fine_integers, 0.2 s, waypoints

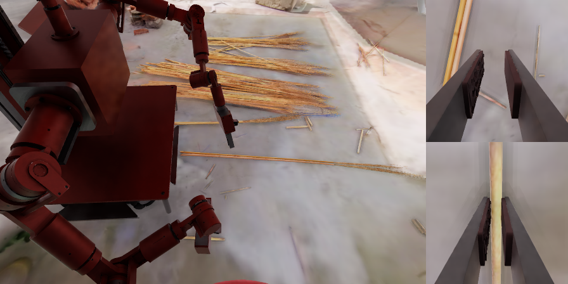R 348 -327 15, 8 0 -100, -10 -100 0, 9. L 460 33 126, 24 -36 -90, 14 -91 40, 17. Camera 352 -623 951, 3 63 -78, 100 -5 0
34773,-32721,1532,-31353,1522,-1254,865,46018,3257,12610,27205,2639,2954,1737

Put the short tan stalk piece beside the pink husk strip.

34536,-31586,3447,-31407,1553,-1234,471,45827,2979,12598,27194,2624,2970,1682
